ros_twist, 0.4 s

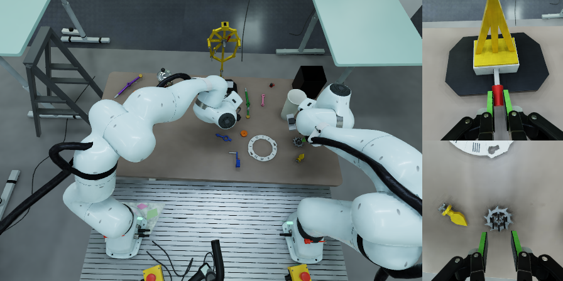R 381 -401 72, 0 1 -100, 99 10 0, 38. L 602 -16 38, 77 5 -63, 6 -100 0, 17. Camera -143 27 1050, 44 0 -90, 3 -100 1

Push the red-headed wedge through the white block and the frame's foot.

right_twist: {linear: {x: 0.000, y: 0.000, z: 0.000}, angular: {x: 0.00, y: 0.00, z: 0.00}}
right_gripper: {position: 0.038}
left_twist: {linear: {x: 0.027, y: 0.002, z: 0.000}, angular: {x: 0.00, y: 0.00, z: 0.00}}
left_gripper: {position: 0.000}
